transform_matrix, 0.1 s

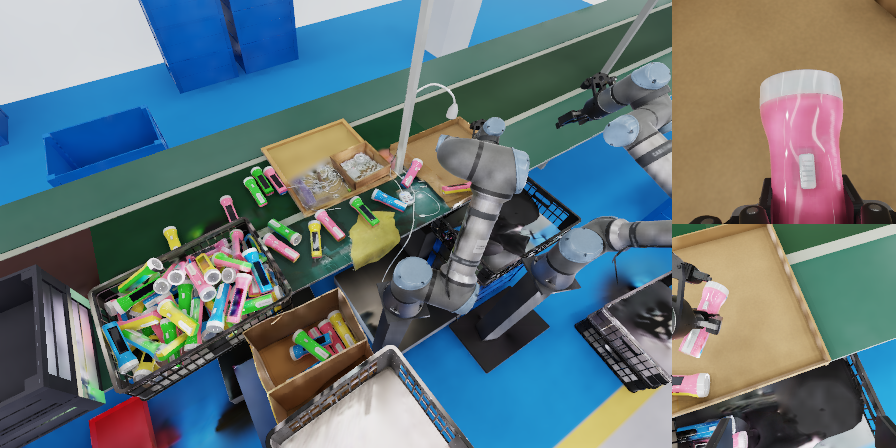R 378 -367 415, 47 -1 -88, 1 -100 2, 87. L 601 -188 99, 44 -15 -89, -31 -95 0, 42. Camera -461 643 1186, 58 -11 -81, -18 -98 0
right matrix: 0.881 0.010 0.474 0.378 0.016 -1.000 -0.010 -0.367 0.474 0.016 -0.881 0.415; gripper: 0.087
left matrix: 0.841 -0.312 0.442 0.601 -0.276 -0.950 -0.146 -0.188 0.465 0.001 -0.885 0.099; gripper: 0.042

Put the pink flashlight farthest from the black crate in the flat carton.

left matrix: 0.840 -0.313 0.444 0.604 -0.276 -0.950 -0.147 -0.191 0.467 0.001 -0.884 0.091; gripper: 0.002
